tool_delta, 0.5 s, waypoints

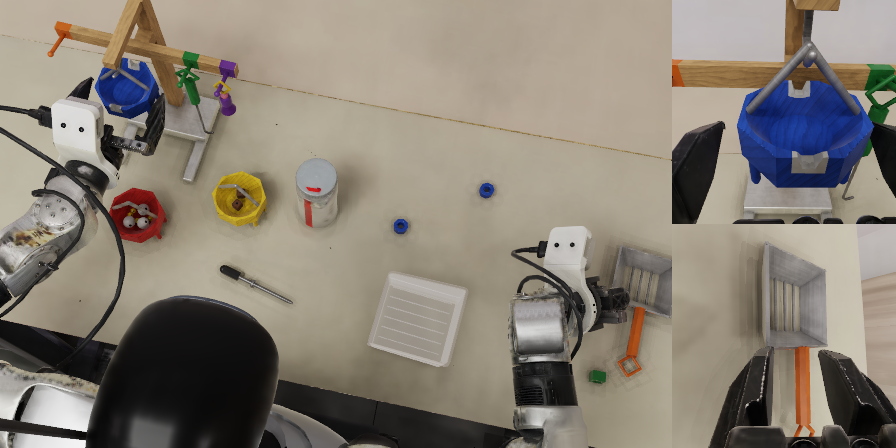R 332 939 255, 73 61 30, 67 -70 -22, 26. L -241 811 462, 24 14 96, 97 -1 -25, 81. Camera 992, 0 94 35, 100 0 0

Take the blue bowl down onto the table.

R500500499500500500501 L503501500500502501441
